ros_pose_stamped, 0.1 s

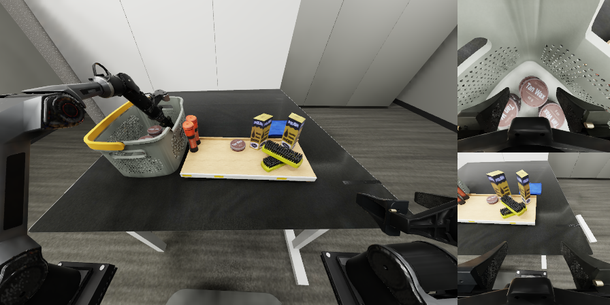R 90 -338 202, 78 -3 -63, -2 -100 1, 106. L 558 252 98, 31 -33 -89, -70 -71 2, 93. Camera -22 -24 439, 73 -2 -68, -4 -100 -1
right_pose: {position: {x: 0.0899, y: -0.3380, z: 0.2017}, orientation: {x: 0.902, y: -0.008, z: 0.431, w: 0.010}}
right_gripper: {position: 0.1059}
left_pose: {position: {x: 0.5584, y: 0.2520, z: 0.0984}, orientation: {x: 0.901, y: -0.367, z: 0.209, w: 0.097}}
left_gripper: {position: 0.0931}

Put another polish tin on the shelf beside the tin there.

right_pose: {position: {x: 0.0899, y: -0.3381, z: 0.2018}, orientation: {x: 0.902, y: -0.008, z: 0.431, w: 0.010}}
left_pose: {position: {x: 0.5573, y: 0.2512, z: 0.0742}, orientation: {x: 0.902, y: -0.366, z: 0.209, w: 0.097}}
left_gripper: {position: 0.0941}
